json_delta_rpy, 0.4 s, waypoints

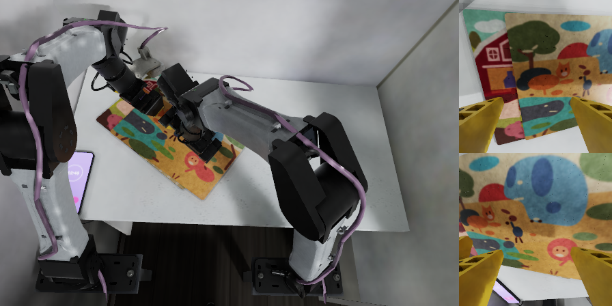R 312 40 53, 18 16 -97, -57 -79 -24, 94. L 419 168 46, 6 -29 -95, -61 -77 20, 94. Camera -8 -7 695, 41 -8 -91, 2 -100 10

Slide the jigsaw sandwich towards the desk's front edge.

{"right": {"position": {"x": 19.1, "y": -0.2, "z": -1.1}, "rotation": {"roll": -0.8, "pitch": -4.1, "yaw": -1.5}}, "left": {"position": {"x": -2.9, "y": 0.8, "z": -7.1}, "rotation": {"roll": -1.0, "pitch": 1.6, "yaw": -0.5}}}
